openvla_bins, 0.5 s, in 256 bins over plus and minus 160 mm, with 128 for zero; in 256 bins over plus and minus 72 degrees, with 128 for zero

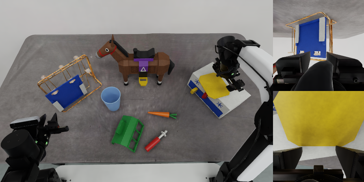R 397 -42 704, 41 36 84, -29 -82 49, 69. L -323 94 593, -12 -56 82, -99 11 -7, 35. Camera 695, 0 -52 -85

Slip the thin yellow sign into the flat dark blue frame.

81 159 83 180 140 124 164 128 128 128 128 128 128 98
